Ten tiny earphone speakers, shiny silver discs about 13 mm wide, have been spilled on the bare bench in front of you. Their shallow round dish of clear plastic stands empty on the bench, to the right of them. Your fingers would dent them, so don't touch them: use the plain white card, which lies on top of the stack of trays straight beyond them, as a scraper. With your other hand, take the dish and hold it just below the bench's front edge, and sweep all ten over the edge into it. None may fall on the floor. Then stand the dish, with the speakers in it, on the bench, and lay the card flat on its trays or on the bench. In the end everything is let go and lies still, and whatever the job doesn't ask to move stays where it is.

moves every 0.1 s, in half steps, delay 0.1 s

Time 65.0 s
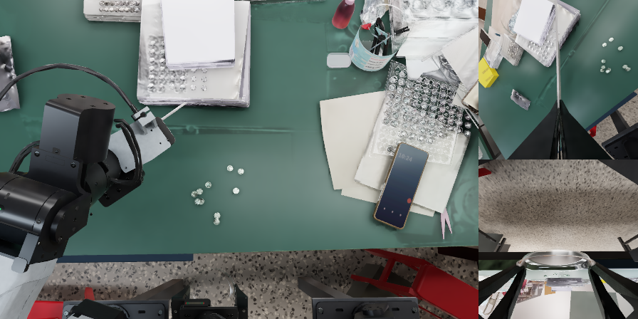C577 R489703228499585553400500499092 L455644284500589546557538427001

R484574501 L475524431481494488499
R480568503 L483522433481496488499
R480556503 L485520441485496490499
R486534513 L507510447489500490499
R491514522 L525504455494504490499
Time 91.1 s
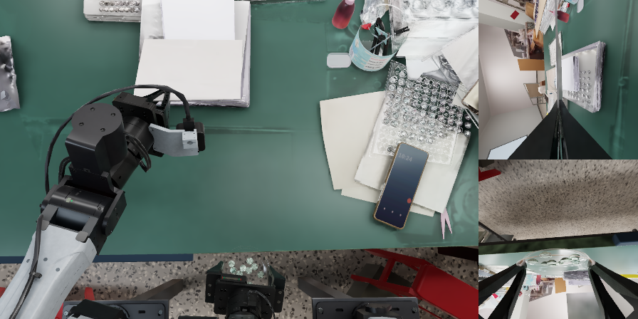C577 R506692241506585553401499513092 L473650315532542585499590456001

R519496555498530499500 L503514582545502496499
R514498539499522497500 L502502562538502497499
R512498538499520497500 L501500559538502497499
R515500541499522497500 L502500562538504497499
R520502553497528496500 L500518570538502497499
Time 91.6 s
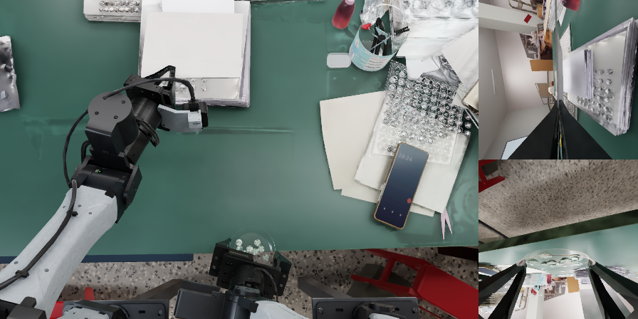C577 R509691249512585552404497527092 L473656328533529590499595470001

R516504539498522495500 L500514552529502497499
R516506544498524495500 L502512539529502497499
R520506553498528495500 L503506533530502495499
R518506548497526496500 L503504529525502495499
R518510543497524496500 L502530519517500497499
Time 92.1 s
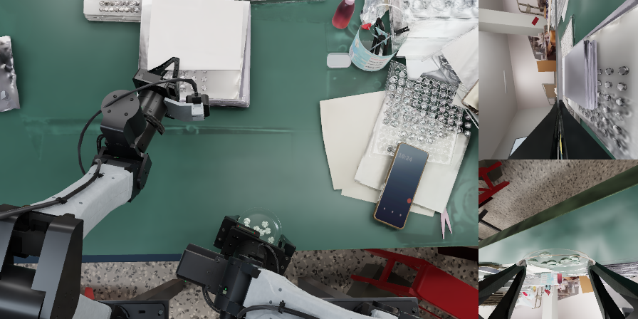C577 R513692259521585549409498542092 L473668337534520592499598479001

R514514534497520496500 L500530513515500497499
R511514528497516496500 L502526510513500496499
R505518521499514497500 L501532507511500497499
R499518511498508499500 L500524504511500497499
R495518509500506500500 L500524504508498497499
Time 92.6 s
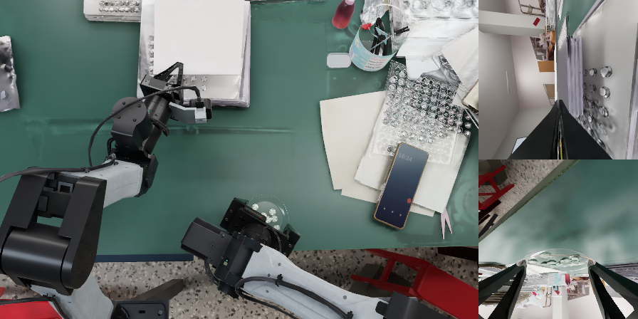C577 R516693264527585546414500551092 L473677339535517592499598482001

R495518509 L498522504508498497499
R498518508 L498518504505498498499
R501518507498506499500 L499516502
R504522505498506499500 L497512496
R505528503497506496500 L497512492
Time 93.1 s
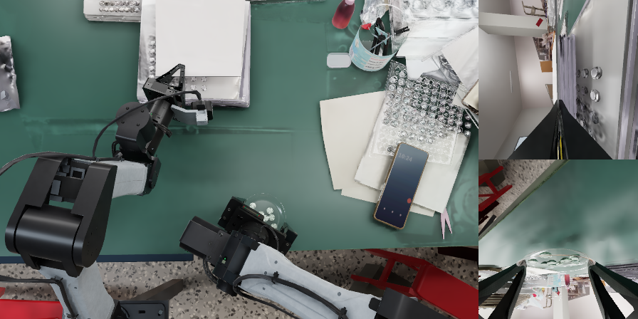C577 R515694265525585547414498551092 L473680340535513593500599486001

R506532501497504496500 L497510487
R506534501497504496500 L497512485
R506528501497504496500 L497514485
R504520502497504496500 L497514485
R505516503497504496500 L498514486
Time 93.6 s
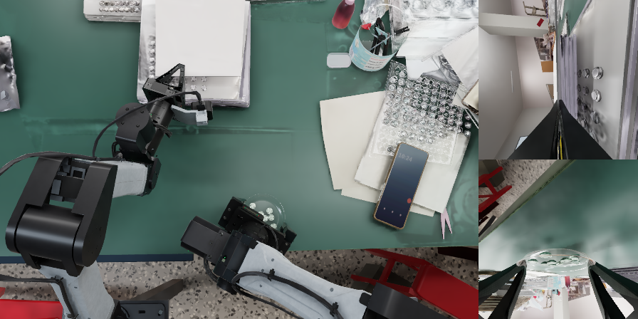C577 R515697265526585546414498551092 L473680340535512593500599487001

R506514501497504496500 L497514487
R506514501497504496500 L498510490
R506514501497504496500 L496508494
R506512501 L497508496
R502506501 L499508497
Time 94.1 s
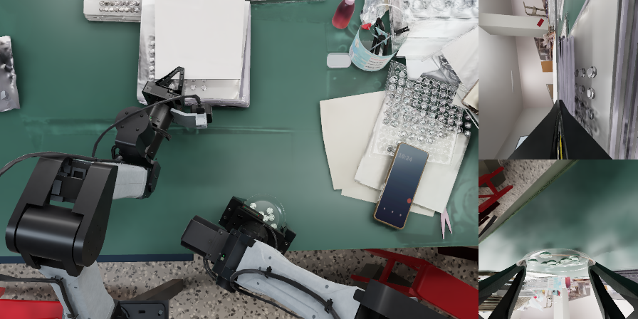C577 R516699265527585546414500552092 L473680339535512593500599487001

L498508499
L498508499
L498508499
L498506499
L498508499
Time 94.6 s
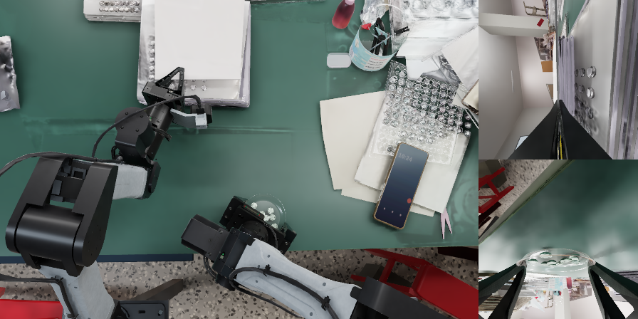C577 R516699265528585545415500553092 L473680339535512593500599487001

L498508499
L498506499
L498506499
L498506499
L498506499
R501500498500500500514 L498506499497500501531
R501500498500500500507 L498506499497500501531
R501500498500500500505 L500500500500500500520
L504488505505502498500
L503488504505502498500
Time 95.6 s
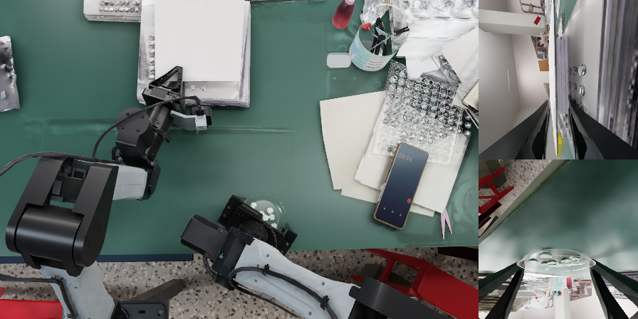C577 R516699265528585545415500553098 L472683338534515593500599484030

L503488504
R492498485 L504488479
R483498471 L505490455
R478496460 L502490434
R474496455 L504486426
R482456464 L507450434505502498500
R493416474 L506420445505502498500
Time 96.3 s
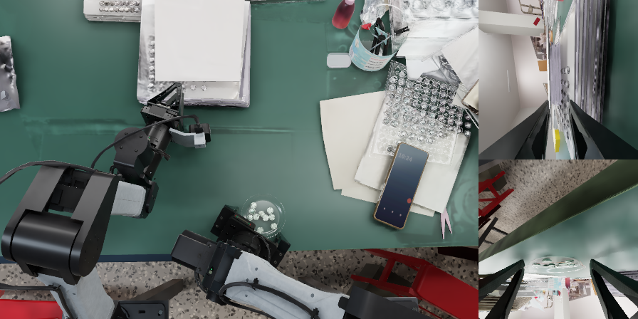C577 R511699260527585546414499552098 L472685328534517592499598482031

R500380482 L506374458513500497500
R507360481 L506362462513500496500
R514396482 L503418472
R524442483497500492500 L502478483
R528482485495500488500 L501518494490500502500
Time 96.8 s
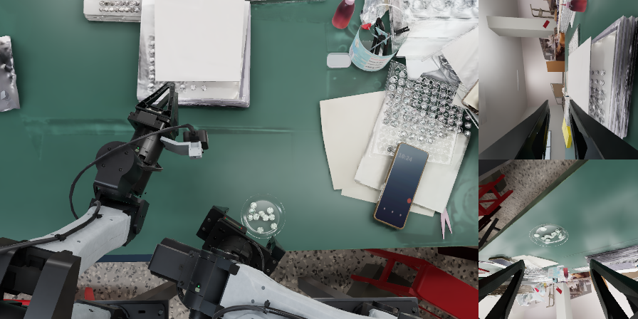C577 R507680258525585547415495553098 L472662320535508593501600491031

R521492490496500491500 L503520495490500502500
R511492492 L503508495
R507492495 L504502497
R504494497 L504496497
R501494498 L503492499
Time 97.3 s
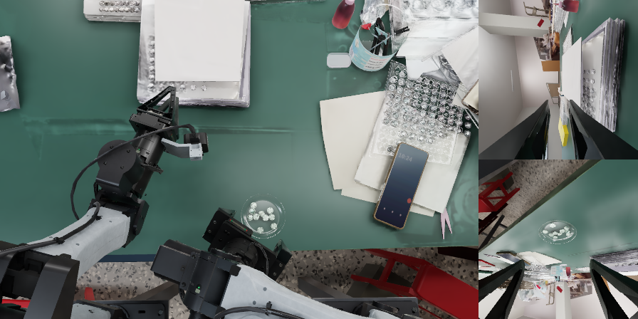C577 R511679257529585544416501554098 L472666319534514593500599485031

R498494499 L501492498
R496494498 L501492498
R496494500 L501494498
R497494501 L500492500
L500490500
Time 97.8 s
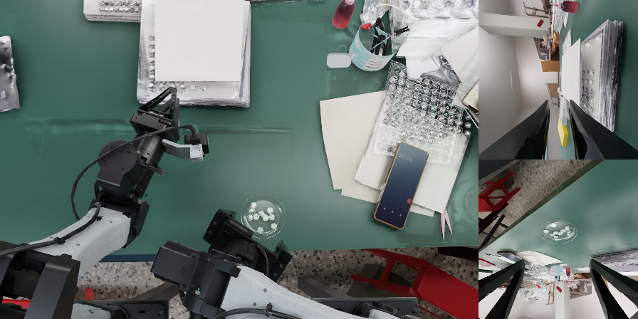C577 R511678257529585544415501553098 L472666319535515593500599484031

L499490502
L499492502
L500494500
L500494500
L499494502
L499496502
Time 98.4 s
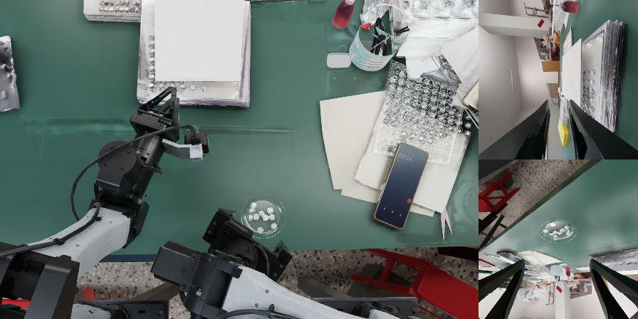C577 R510678257528585545415500553098 L472666319535514593500599485031

hold
hold
hold
hold
hold
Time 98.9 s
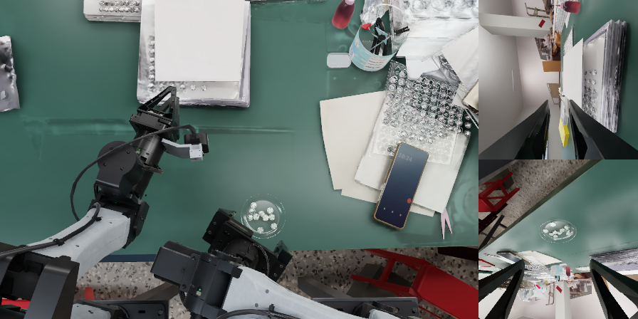C577 R510678257528585545415500553098 L472665319535513593500599486031

hold
hold
hold
hold
hold
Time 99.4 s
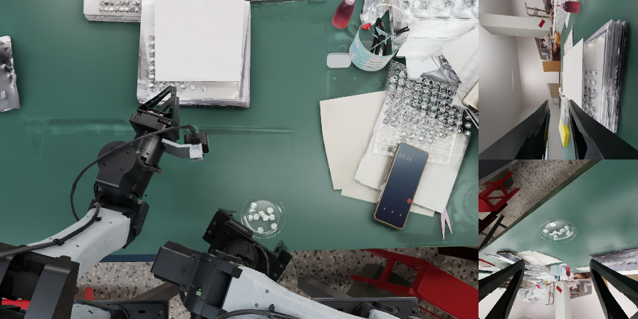C577 R510678257528585545415500553098 L472665319535513593500599486031

hold
hold
hold
hold
hold
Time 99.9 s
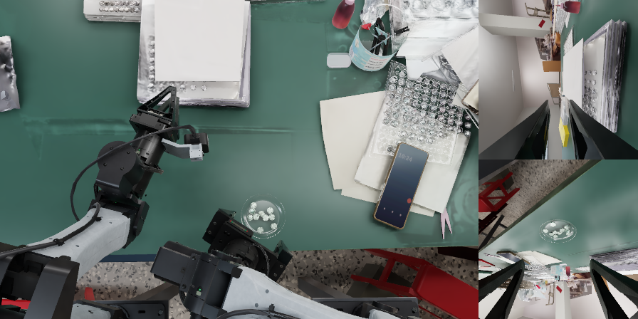C577 R510678257528585545415500553098 L472665319535513593500599486031

done
